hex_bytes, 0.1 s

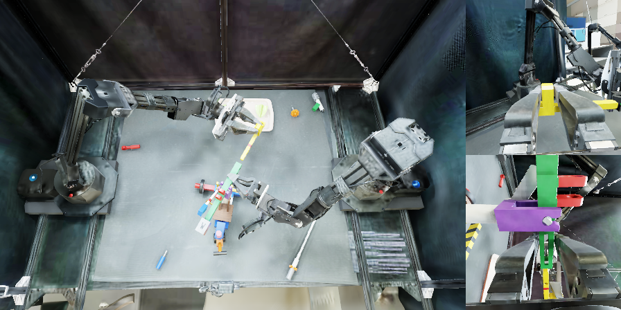R 8 788 288, -87 -1 50, -2 -100 -5, 18. L 85 751 433, 84 -26 -48, -48 7 -87, 16. Camera 974, 1 91 42, 100 -2 0

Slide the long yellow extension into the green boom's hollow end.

800800800800800800FFF804807805800800800FFF
